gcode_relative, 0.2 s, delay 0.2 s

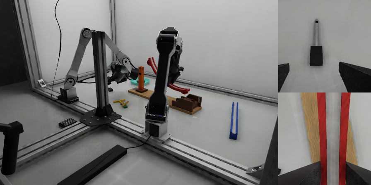R 390 -116 116, 10 19 -98, 96 -26 5, 28. L 298 251 69, 26 72 -65, 94 -34 0, 68. Camera -594 -693 500, 72 59 -36, 63 -78 0

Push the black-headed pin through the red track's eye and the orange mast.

T1 G91 G1 X0.0 Y0.0 Z0.0 A0.0 B0.0 C0.0 S0.0
T2 G91 G1 X6.9 Y14.6 Z-17.5 A-0.1 B-0.2 C-0.2 S48.2
